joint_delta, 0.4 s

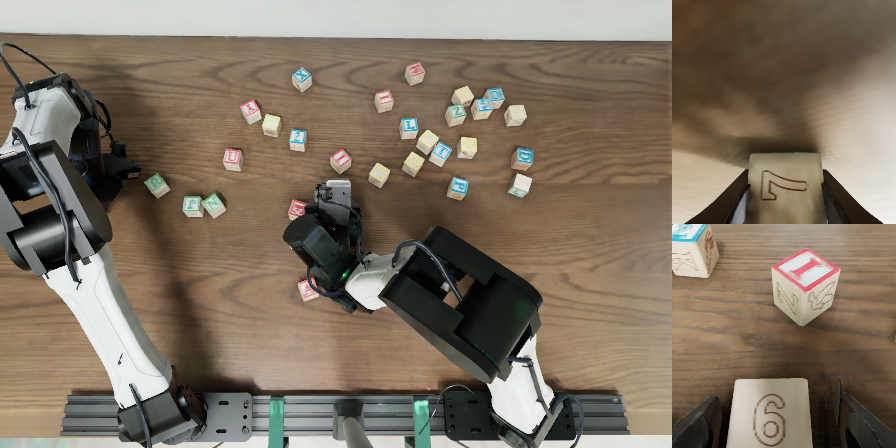R joints 51 125 52 31 42 32, 373 26 16, 86 0 -50, 0 -100 0, 54. L joints 23 145 116 -80 -23 49, 347 471 17, -44 25 -86, -51 -86 0, 30. Camera 62 34 787, 32 -2 -95, 0 -100 2

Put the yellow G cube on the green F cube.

R532424454485535511501 L500468515481513496484
